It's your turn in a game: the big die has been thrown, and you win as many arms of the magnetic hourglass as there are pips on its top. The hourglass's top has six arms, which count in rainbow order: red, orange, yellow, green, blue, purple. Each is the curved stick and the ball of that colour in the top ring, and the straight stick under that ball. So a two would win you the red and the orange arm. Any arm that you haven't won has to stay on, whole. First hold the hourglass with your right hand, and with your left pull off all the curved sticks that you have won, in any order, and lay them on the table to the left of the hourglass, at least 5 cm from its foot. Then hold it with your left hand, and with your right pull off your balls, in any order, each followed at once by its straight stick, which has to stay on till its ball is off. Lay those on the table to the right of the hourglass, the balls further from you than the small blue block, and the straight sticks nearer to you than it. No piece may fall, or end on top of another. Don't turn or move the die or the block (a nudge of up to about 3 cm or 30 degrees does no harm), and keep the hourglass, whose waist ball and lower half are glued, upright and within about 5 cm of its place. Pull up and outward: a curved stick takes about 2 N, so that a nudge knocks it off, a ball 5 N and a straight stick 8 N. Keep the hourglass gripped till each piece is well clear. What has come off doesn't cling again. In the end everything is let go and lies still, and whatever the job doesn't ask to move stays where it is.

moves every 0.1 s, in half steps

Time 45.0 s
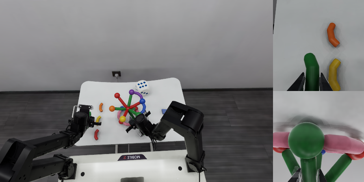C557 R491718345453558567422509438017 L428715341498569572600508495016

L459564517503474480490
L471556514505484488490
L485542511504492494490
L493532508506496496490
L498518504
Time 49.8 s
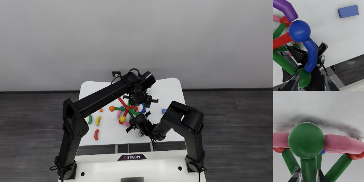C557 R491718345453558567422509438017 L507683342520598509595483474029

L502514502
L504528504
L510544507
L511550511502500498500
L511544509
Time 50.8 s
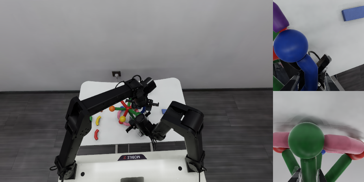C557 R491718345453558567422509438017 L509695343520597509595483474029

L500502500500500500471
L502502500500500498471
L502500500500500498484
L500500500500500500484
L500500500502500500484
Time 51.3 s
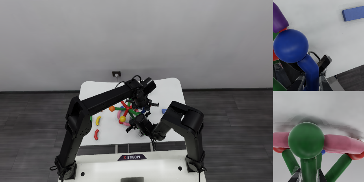C557 R491718345453558567422509438017 L509696343520597509595483474016

L502496498
L506490498
L508482495
L514476495
L516464495
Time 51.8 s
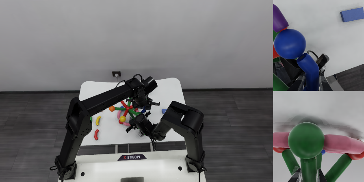C557 R491718345453558567422509438017 L511692343520597511595483475016

L510454495
L500462494
L496470494
L496486494
L498496494
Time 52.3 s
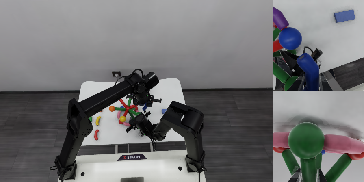C557 R491718345453558567422509438017 L511685343520597511595483475016

L500502496
hold
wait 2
L496488500
L488474503
L467442510500498500490
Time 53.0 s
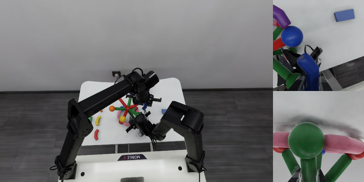C557 R491718345453558567422509438017 L510682343520597510595483475016

L449416515500496502490
L423394507502496502490
L406390496502496504490
L391402479500494506490
L382416466499494508490
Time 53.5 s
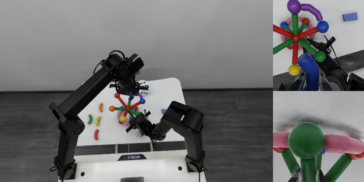C557 R491718345453558567422509438017 L491658343518598512597484480016

L377438448499492508490
L374456437501492508490
L376476432502492506490
L378488430502492506490
L383506428502492506490
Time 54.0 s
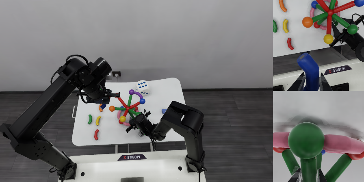C557 R491718345453558567422509438017 L462650326512598512599489488016

L384520430501492508490
L394542441501492508490
L403558453501492508490
L422578471502492506490
L437590484504492506490
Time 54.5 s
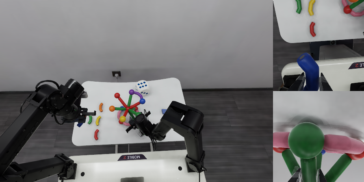C557 R491718345453558567422509438017 L438663312506599512600495497016

L454608501504494504490
L463618514504494504490
L474628524504496504490
L482632531504496504490
L486634535504496502490
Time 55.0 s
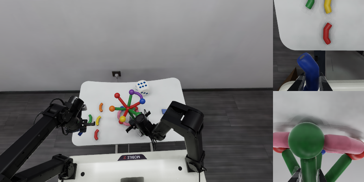C557 R491718345453558567422509438017 L430695313501600510600499503016

L486634535506496502490
L486628535506496502490
L486622535506498502490
L490598531508500501490
L494574524508500501490
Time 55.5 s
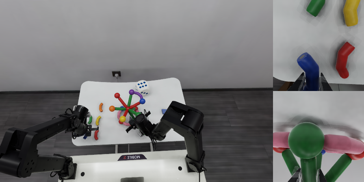C557 R491718345453558567422509438017 L427723317499600509600500506016

L499552518506500500490
L497540510
L497524508
L498512504
L498506502502502500515
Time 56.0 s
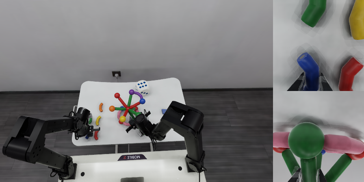C557 R491718345453558567422509438017 L427730319499599511600500507017

L496504498500502500515
L496502498500500500512
hold
hold
hold
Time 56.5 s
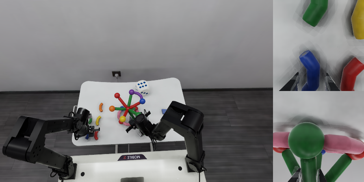C557 R491718345453558567422509438017 L426730319499599511600500507029

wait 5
L500486500
L500470500
L512438507500498500500
L523416512500496500500
L545398521502488498500
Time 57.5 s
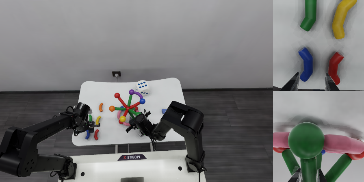C557 R491718345453558567422509438017 L430717323500599515600499507029

L556392526500480498500
L566390532502470494500
L570392537504466494500
L579406541507460490500
L587414546509456487500
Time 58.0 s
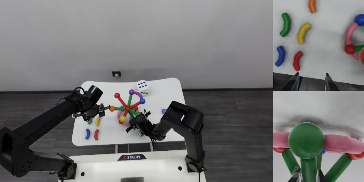C557 R491718345453558567422509438017 L449692334503598522596491527029

L597432553507454482500
L606444557507454480500
L614464562507456480500
L618476564507458478500
L620492564505462478500
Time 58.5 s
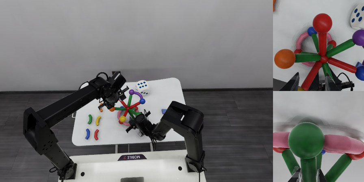C557 R491718345453558567422509438017 L477682349510595530580475554029

L622500566505466480500
L614506562503474484500
L603506555503478486500
L570504537501484492500
L543502523500490496500
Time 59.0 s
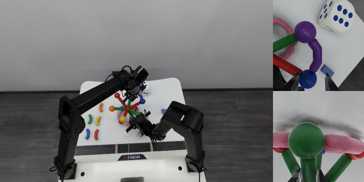C557 R491718345453558567422509438017 L501684362516593533568465565029

L517498511
L504498504
hold
hold
hold
hold
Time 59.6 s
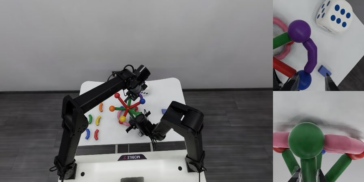C557 R491718345453558567422509438017 L502684363515593533566465566029

hold
hold
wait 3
L502512504
L503524508
L505542514500500502500
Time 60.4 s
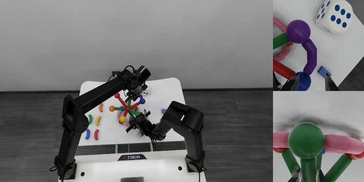C557 R491718345453558567422509438017 L503686363515593534566465566029

L505552520
L503546520
L503534518
L503522512
L501516508
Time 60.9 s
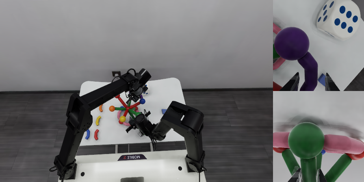C557 R491718345453558567422509438017 L504695366514593534566466567029

L500510504
L500506502
L500504502500500502470
L500504502500502502470
L500504502500500500484
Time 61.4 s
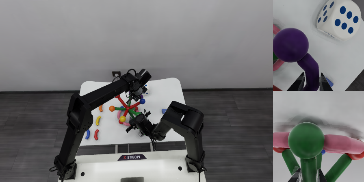C557 R491718345453558567422509438017 L504695367514593534566466567016

L500502500500500500484
L500502500500500500484
L502498502
L504494504
L506484506
L509476509
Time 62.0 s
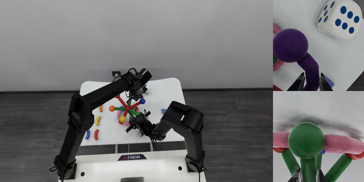C557 R491718345453558567422509438017 L504694367513593533566467567016

L509460511
L504454502
L498462496
L498470494
L498486494
